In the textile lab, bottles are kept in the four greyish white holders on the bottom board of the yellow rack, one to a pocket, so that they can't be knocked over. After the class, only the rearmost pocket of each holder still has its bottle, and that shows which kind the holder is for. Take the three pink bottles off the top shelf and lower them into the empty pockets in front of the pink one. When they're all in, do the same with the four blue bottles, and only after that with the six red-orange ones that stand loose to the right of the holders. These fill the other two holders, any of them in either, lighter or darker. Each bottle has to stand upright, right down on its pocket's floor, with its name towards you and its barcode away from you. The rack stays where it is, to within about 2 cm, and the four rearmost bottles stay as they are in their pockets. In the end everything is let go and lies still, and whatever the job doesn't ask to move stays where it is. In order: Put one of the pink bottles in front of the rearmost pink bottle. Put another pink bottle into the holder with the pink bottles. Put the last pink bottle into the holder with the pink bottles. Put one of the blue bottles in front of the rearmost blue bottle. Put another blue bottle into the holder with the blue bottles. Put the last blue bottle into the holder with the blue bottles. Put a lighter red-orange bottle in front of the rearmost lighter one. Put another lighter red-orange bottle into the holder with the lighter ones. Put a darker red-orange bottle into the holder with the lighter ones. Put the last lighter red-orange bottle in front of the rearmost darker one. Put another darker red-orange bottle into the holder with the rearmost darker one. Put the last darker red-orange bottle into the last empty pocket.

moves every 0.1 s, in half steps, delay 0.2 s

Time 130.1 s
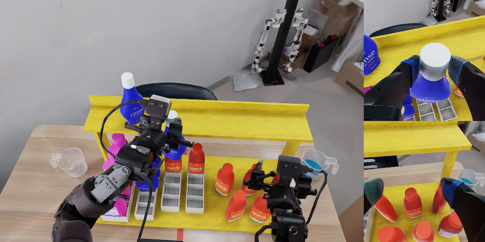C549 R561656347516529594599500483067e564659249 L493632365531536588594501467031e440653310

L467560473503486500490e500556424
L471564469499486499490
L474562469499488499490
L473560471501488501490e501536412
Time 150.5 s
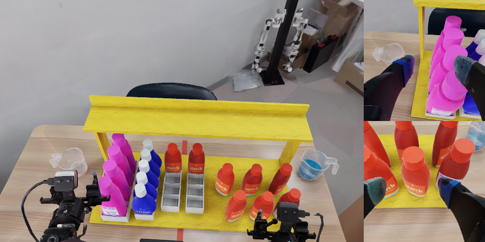C549 R563688327505548587600500494061e558650231 L434663345495528596600500505046e438662244

L488484522
L491490519499496501500
L492496518496496501500
L492494518496496501500
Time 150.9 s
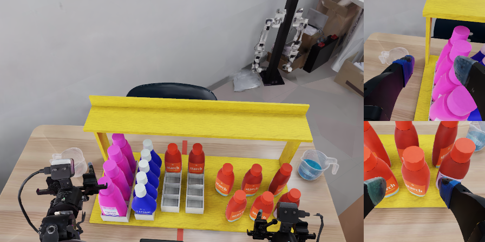C549 R563688327505548587600500494061e558650230 L431659350490529595599500510046e436664251

L492494515
L494496514497496500500
L492498512
L495496513
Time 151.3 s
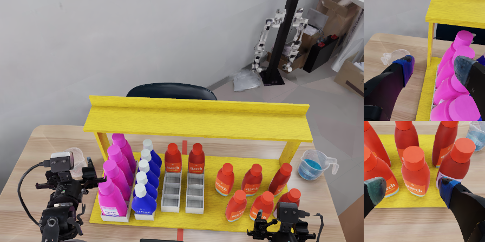C549 R563688327505548587600500494061e558650230 L430657353488530595599500513046e434665255

L494498511497496500500
L497502506
L499504501
L497506500
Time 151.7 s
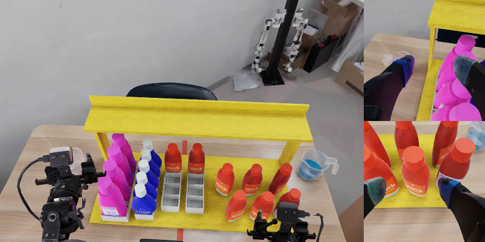C549 R563688327505548587600500494061e558650230 L429656355486530594599500514046e433666258

L497506500
L497506500
L497506500
hold
